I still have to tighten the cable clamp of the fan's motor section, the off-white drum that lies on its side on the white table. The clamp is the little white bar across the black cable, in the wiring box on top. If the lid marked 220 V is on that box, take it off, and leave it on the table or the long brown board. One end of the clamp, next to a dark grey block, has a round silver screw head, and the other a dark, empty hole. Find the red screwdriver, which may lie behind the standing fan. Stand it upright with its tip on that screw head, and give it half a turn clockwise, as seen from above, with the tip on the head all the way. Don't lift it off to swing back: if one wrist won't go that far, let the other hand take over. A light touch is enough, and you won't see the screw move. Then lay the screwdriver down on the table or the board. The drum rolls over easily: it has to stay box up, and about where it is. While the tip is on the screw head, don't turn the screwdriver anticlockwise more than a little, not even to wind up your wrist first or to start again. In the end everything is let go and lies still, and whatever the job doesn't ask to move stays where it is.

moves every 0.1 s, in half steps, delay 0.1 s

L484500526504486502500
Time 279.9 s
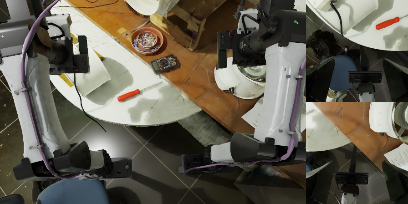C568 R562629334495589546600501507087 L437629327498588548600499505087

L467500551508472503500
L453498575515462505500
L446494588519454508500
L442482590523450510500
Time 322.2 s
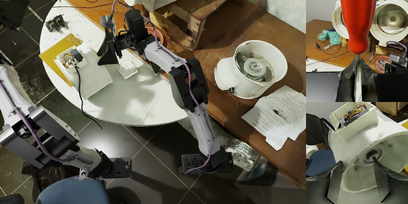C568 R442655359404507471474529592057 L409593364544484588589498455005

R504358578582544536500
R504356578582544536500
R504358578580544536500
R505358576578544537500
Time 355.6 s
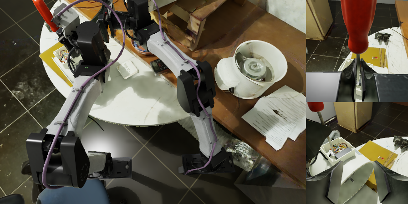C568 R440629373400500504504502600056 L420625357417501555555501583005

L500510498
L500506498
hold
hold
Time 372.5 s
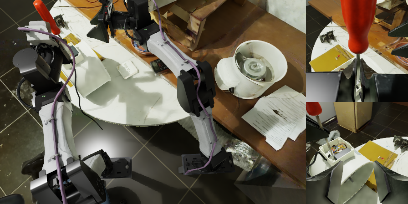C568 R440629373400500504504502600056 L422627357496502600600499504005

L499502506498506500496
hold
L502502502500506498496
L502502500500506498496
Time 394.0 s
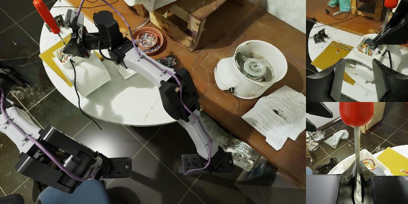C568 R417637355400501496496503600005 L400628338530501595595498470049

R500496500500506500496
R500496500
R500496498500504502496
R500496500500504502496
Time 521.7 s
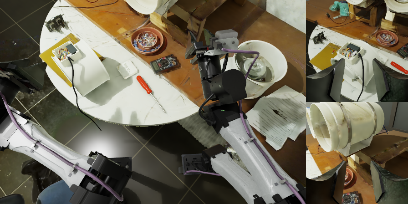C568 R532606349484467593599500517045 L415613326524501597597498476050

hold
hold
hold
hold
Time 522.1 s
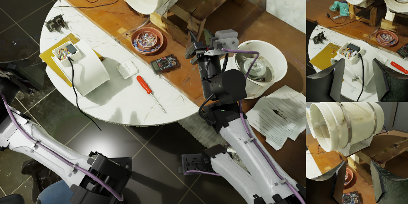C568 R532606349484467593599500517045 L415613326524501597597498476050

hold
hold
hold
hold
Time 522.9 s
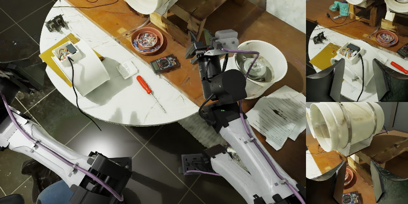C568 R532606349484467593599500517045 L415613326524501597597498476050

done
